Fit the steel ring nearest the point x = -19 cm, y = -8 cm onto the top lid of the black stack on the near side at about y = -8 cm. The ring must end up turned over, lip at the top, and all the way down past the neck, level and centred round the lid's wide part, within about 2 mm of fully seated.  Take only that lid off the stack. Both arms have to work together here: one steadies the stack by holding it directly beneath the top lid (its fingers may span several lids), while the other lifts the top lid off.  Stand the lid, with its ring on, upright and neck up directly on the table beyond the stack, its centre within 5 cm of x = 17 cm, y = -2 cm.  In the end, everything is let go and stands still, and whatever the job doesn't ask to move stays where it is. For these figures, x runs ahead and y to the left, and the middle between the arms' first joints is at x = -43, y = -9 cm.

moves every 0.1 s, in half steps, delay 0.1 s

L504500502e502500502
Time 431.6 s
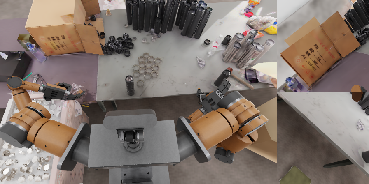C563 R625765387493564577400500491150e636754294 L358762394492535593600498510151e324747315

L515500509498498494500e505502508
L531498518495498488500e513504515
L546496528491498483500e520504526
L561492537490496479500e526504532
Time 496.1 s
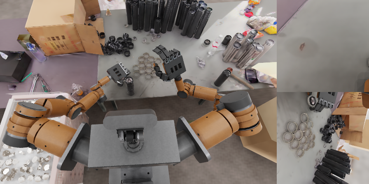C563 R527713418440546565482572433085e638742356 L456811439484598508519495598080e389745335

L498452502
L494440506
L491432509
L495460508
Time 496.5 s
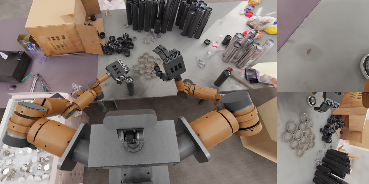C563 R527713418440546565482572433085e638742356 L456802439484598507519496598080e381746336

L498490504
hold
hold
hold
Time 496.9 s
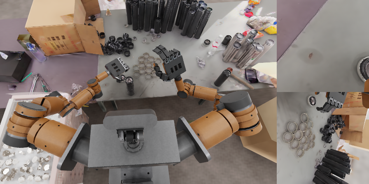C563 R527713418440546565482572433085e638742356 L455797440483598508519495598080e376745339

hold
hold
hold
hold
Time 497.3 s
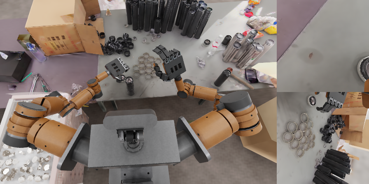C563 R527713418440546565482572433085e638742356 L455797440483598508519495598080e376745339

hold
hold
hold
hold
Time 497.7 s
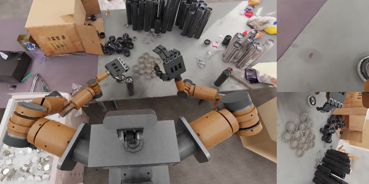C563 R527713418440546565482572433085e638742356 L455797440483598508519495598080e376745339

hold
hold
hold
hold
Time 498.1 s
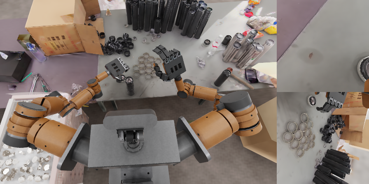C563 R527713418440546565482572433085e638742356 L455797440483598508519495598080e376745339

done
